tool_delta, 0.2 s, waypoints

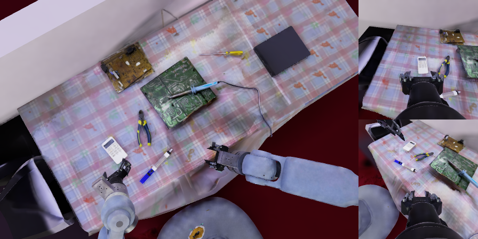R 121 997 -15, -40 91 11, 25 -1 97, 43. L -247 992 -58, -27 87 41, 79 -4 61, 88. Camera 1089, 1 99 13, 100 -1 0

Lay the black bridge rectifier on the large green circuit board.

R465546490502481487499 L514502509504495499498
